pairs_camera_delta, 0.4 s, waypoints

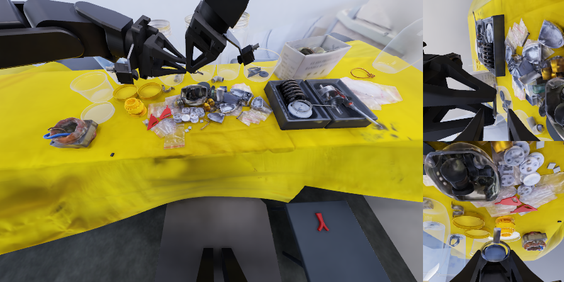R -47 -180 280, -56 39 73, -8 85 -51, 24. L -70 -182 285, 94 22 27, -34 44 83, 20. Base. Camera 289, -1 -50 -87

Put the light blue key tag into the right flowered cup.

R: position x=+0 y=+0 z=+0 rotation rx=+0.0 ry=-0.1 rz=-0.1 grip=-6 | L: position x=+5 y=+1 z=+0 rotation rx=+0.1 ry=+0.2 rz=+0.4 grip=+2 | base forward=+0 left=+0 turn_left=+0.0
